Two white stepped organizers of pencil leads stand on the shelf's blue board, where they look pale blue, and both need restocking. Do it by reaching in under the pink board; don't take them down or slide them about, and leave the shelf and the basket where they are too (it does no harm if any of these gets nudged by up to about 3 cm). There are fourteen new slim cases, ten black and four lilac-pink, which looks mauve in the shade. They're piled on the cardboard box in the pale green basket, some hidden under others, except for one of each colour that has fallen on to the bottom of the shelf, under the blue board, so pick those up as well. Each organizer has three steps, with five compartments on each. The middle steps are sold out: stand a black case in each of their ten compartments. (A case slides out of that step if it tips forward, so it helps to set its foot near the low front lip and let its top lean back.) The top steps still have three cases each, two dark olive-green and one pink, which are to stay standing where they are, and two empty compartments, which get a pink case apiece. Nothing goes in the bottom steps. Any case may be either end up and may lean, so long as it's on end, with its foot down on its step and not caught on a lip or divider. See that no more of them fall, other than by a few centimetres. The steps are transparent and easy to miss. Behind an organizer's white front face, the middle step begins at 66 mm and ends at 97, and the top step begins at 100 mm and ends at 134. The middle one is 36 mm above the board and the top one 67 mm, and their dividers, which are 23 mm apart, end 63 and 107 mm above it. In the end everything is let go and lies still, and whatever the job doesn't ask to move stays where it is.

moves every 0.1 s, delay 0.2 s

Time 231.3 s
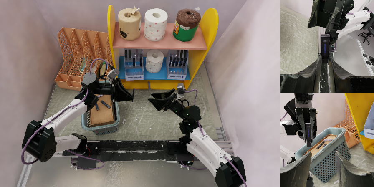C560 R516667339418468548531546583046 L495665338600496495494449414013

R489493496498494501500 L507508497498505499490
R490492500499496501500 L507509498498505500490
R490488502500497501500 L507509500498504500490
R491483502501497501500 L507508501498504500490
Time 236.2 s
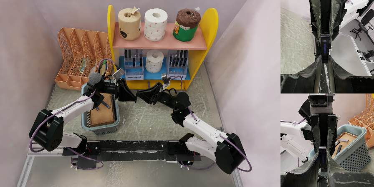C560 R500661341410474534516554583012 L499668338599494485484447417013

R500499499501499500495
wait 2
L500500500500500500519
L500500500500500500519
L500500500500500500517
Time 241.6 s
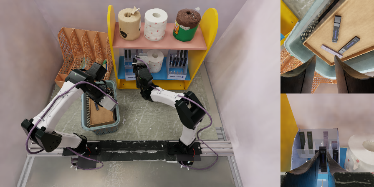C560 R498669406488484598599504513012 L453685347527596513442526423035

L499501496
L499501497
L500501498
hold
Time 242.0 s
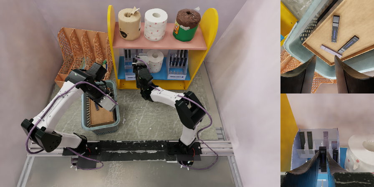C560 R498669406488484598599504513012 L453685346526596512441525423035

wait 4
L500501498
L500502498
L500502499
hold
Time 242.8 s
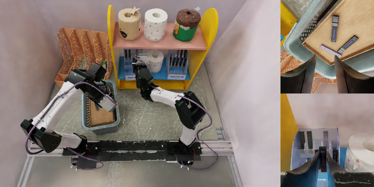C560 R498670406488484598599504513012 L453685346526596512441526424035

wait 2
R500501508500501500490 L500513498495500503500
R501501515500502501490 L500524497491500505500
R501501516 L500524497490500505500
R501499515 L501526499489500506500
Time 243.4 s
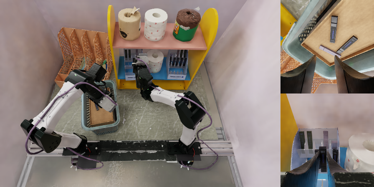C560 R498670407488484598599503512012 L452686345525596510441524423035

R500495511502502501490 L502524500490500505500
R498493510502501502490 L501524499490500505500
R498493509502501502490 L501523499491500505500
R499493508 L502517500493500504500
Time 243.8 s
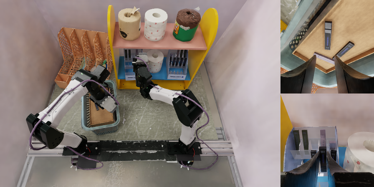C560 R499673410490486599599502510012 L452693345521598502440514421035

R500493507 L502514500494500504500
R500492507 L502513501494500503500
R500493507 L501514500494500503500
R500493507502501502490 L501514500494500504500
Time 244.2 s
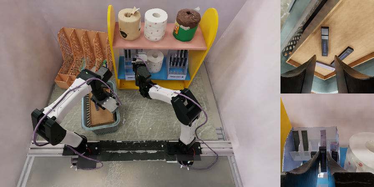C560 R498674412491486599600502510012 L452697345517598496439507421035

R499492505 L501512501495500503500
R499491504502501502490 L502510503496500503500
R499490504502500502490 L502508502497500502500
R499490503502500502490 L502506502497500502500
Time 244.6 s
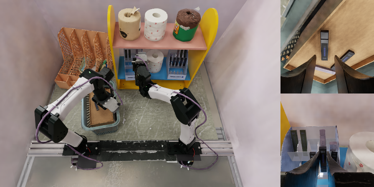C560 R498675413491487599600502509012 L452699345515598492439503421035

R499491503 L502504502
R500493503 L502504502
R500496502 L502503502
L502502502
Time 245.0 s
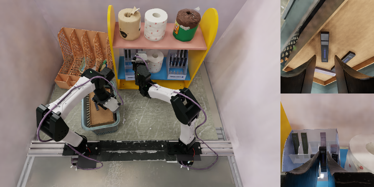C560 R498673413491485599600503509012 L452701345514598490439501421035

L502502502
hold
hold
hold
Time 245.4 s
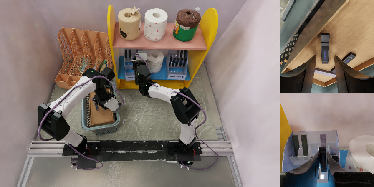C560 R498672414492485598600503509012 L452701345514598489439499421035

hold
hold
hold
hold
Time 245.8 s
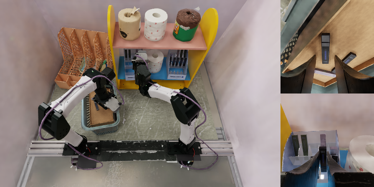C560 R498672414492485598600503509012 L453701345513598488439499421035

R500506501499500499490 L500500501501500499472
R499512501498500498490 L500500501501500499472
R498519502496500496490 L500500500500500500481
R498524502494500495490 L499500500500500500495
R498525501493500494490 L499494499503500498495
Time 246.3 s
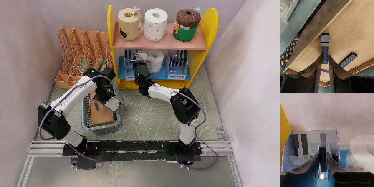C560 R498673414491486599600502509012 L453701345513598489439499421012

R498524500493500494490 L499487499505500497495
R498517500495500496490 L499481499508500495490
R498511499497500497490 L499476499510500494490
R498506499 L499474499510500494490
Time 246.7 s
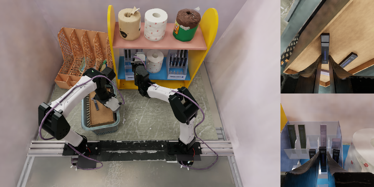C560 R497679415491491599600498509012 L453701345514598489439500421012

R499502499 L499476499509500494490
L499480500507500495490
R499501499 L499482499507500496490
L499481500507500496490
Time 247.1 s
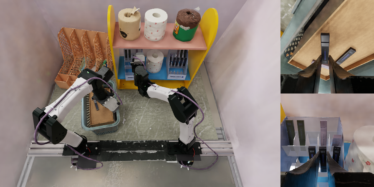C560 R497681415491493599600497509012 L453697345518598496439508421013

L499479500508500495490
L499479500508500495490
L499482500507500496490
L500485500506500497490
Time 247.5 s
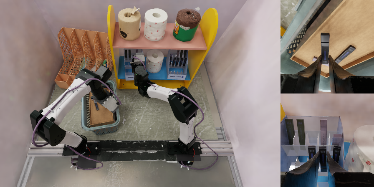C560 R497681415491493599600496509012 L453694345519598499439511421013

L500487500505500497490
L500488500504500497490
L499488500504500497490
L499488500504500497490
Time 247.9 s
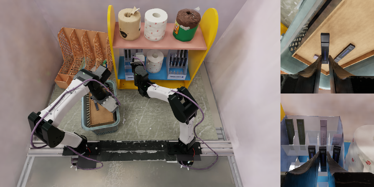C560 R497682415491494599600496509012 L453693345520598501439514422013

L499490500504500498490
L499493500
L499498500
hold
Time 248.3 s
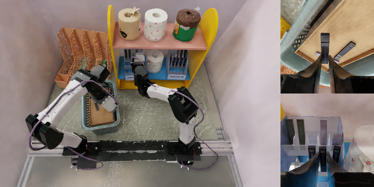C560 R497681415491493599600496509012 L453690345523597505440518422013

L499502500
L499502500
L499502500
L500502500
L500502500
L500502500
L499502500
L499502500
R500500500500500500514 L503497500500497496490
R500499500500500500507 L506493500501494491490
R500496500501500501506 L512488499501489484490
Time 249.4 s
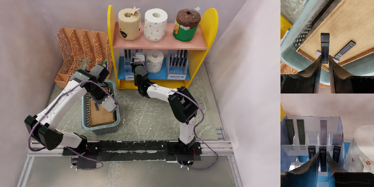C560 R497681415491493599600496509013 L453689345523597506440519422013

R500493499 L516484499502485479490
R501488491502499502500 L519482499501483475490
R502483482502498502500 L521483498500482473490
R502478468503495503500 L522489498497483473490
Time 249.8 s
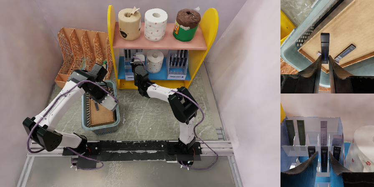C560 R497681415491493599600497509019 L455687345533594508448525418013

R502475455503492504500 L523492498496484474490
R501477459503492504500 L520493499496488479490
R501480459502488506500 L521491500496489478490
R501487458500485507500 L522489500495489477490
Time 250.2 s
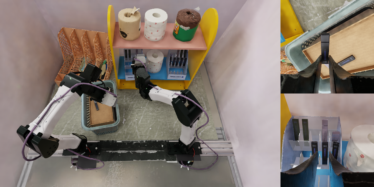C560 R498677407488492599599498512019 L459684344550585513467533411013

R500496462499485506500 L519492500496490479490
R498494461499481510500 L522489499494491477490
R497496461498477512500 L525487499493491475490
R500502457496474513527 L529485498491491472490
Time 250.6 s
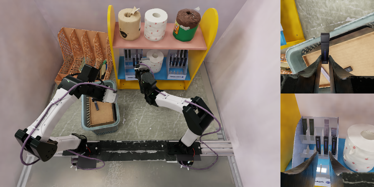C560 R500672397479490597598503521019 L463682343563577515481533408013

R501500454495472514527 L532483497490492470490
R504498452495472515520 L534481497488494469490
R504501449494472515500 L535478498488495468490
R499505460495478510500 L527481500491497475490
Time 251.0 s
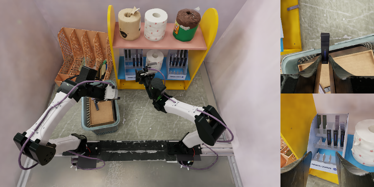C560 R502670385461488591590514540046 L470680342576563514496527404012

R499507459495478509500 L525482499491498477490
R500509458495478509500 L525481498491500478490
R503513460495480508500 L522484497492500480490
R505507456496480509500 L522483496491501479490
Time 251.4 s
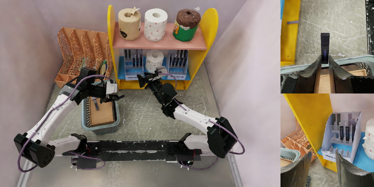C560 R504667374446484583579526556046 L477677342587547512505516401013

R505504453497479510500 L523480495490501478490
R505507457497481508500 L521480495492501480490
R506506455497480509500 L521478494491502480490
R505506453497478510500 L521476493491503480490
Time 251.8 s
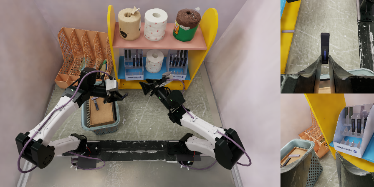C560 R508667363436480574566533567046 L482676342594534509509504400013

R503510459496480508500 L518478493492503482490
R503507455496478509500 L517480492491504483490
R502503452497475510500 L516481492490504483490
R502506461497479507500 L513486492492504487490
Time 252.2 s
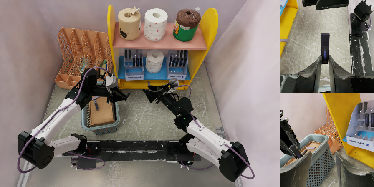C560 R511666351427474563552540576046 L487673342598521507509491401013

R501504461496477507500 L512488492491504487490
R499503462495476506500 L512489493489504487490
R499507469495480504500 L510493494491504490490
R493505481495485502500 L510493494489504490490
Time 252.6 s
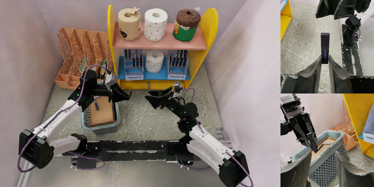C560 R513664341420468550534545583046 L490670341599510503505481402013

R488504493496490500500 L509491494490505490490
R487504500496493499500 L508493493491504491490
R490502501497496499500 L508495494488505491490
R495497497500496500500 L509493493487506490490
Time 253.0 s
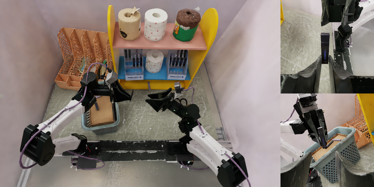C560 R512664338415468542524549584046 L492669340600502500500469405013

R498495494501497501500 L510494493485507490490
R499495494502497501500 L510495492484507490490
R499496494502498501500 L507493491489505492490
R499496494 L506493492493504493490
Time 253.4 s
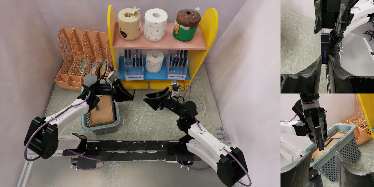C560 R510666339414471542523551583046 L495669340600496496494458410013

R500496495 L506494493496503495490
R500497496 L507499495497503496490
R499499498 L507502496497503497490
L505500496498502497490
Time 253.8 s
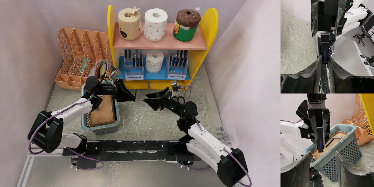C560 R510665338414470541522550583046 L497668339599490491487448415013

L502498496
L501496496
L500497496
L500498497
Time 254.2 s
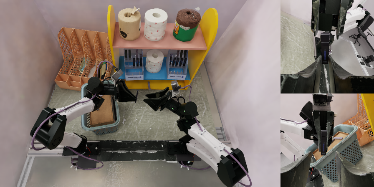C560 R510665338414469540521550584046 L499669339599489490485445418013

R500502501 L500499497
R500502501 L500501498
hold
hold
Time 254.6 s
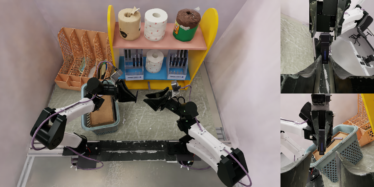C560 R510665338414469540521550584046 L499668338599487489483447417013

L501500502
L501500502
L501500502
L500500502
